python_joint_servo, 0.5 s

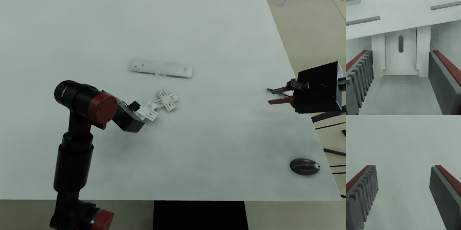R joints 145 -72 -109 -67 56 95 -47, 517 -211 105, 23 50 -84, 91 -41 1, 39. L joints -109 -91 109 -105 -11 110 18, 456 306 41, 19 -17 -97, -67 -75 0, 39. Camera 265 159 561, 37 0 -93, 0 -100 0
right.servo_j([2.539, -1.261, -1.910, -1.166, 0.973, 1.661, -0.829])
right.gripper.move(0.039)
left.servo_j([-1.903, -1.593, 1.902, -1.839, -0.198, 1.920, 0.306])
left.gripper.move(0.039)

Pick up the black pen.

right.servo_j([2.740, -1.130, -1.886, -0.884, 0.931, 1.782, -1.048])
left.servo_j([-2.073, -1.505, 1.847, -1.556, -0.343, 1.797, 0.497])
left.gripper.move(0.000)
